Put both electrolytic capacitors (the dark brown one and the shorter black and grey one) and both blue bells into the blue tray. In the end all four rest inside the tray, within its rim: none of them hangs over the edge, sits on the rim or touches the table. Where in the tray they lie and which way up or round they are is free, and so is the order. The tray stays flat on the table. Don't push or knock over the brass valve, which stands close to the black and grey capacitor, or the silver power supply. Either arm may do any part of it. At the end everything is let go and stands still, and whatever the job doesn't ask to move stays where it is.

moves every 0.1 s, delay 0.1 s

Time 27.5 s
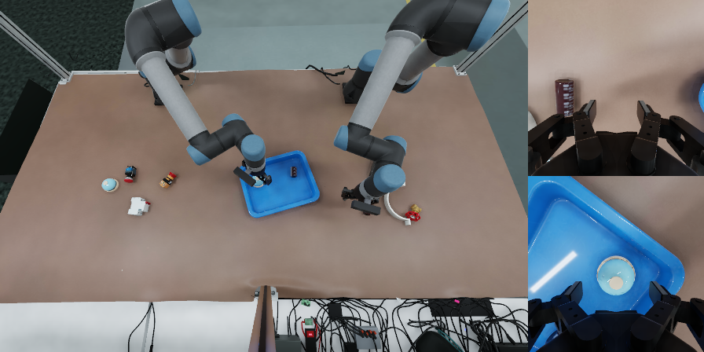C570 R488720326500600500422500563084 L592717299500600500405500532053

L568498483500508500500
L546498489500505500500
L527498493
L514499496
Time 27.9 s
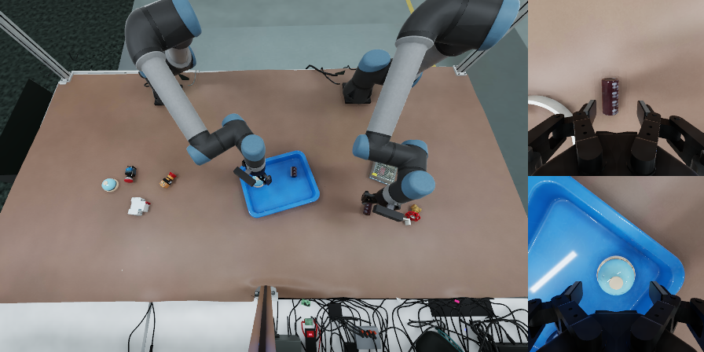C570 R488720326500600500422500563084 L610717294500600500408500539053

L506499497
L503499498
L501499498
hold
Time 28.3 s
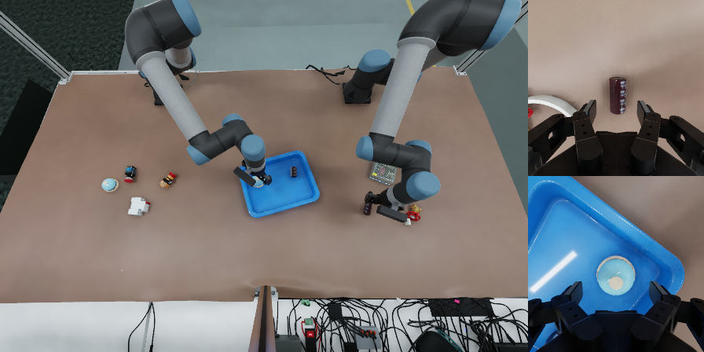C570 R488720326500600500422500563084 L612717294500600500408500539053

hold
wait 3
R494500496
R476499484
R447499467
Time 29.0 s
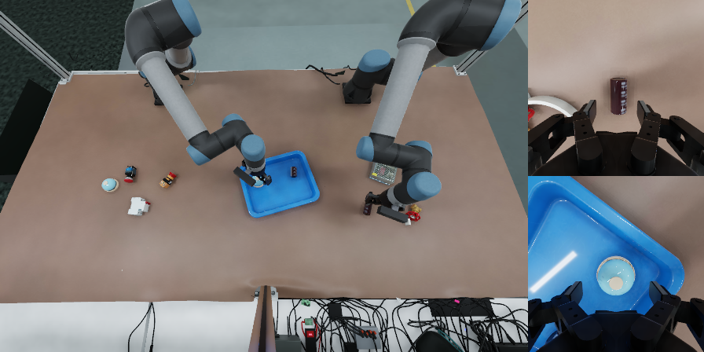C570 R487720326500600501422500563084 L612717293500600500408500539053

R412498449500501500500
R374497434
R392498445
R364497442499502500500
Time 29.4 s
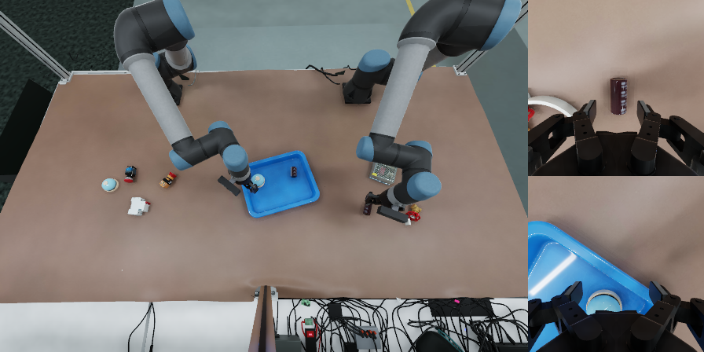C570 R470720315500600501422500563084 L612717293500600500408500539053

R397498460
R365498458
R395498470
R358498470500501500500
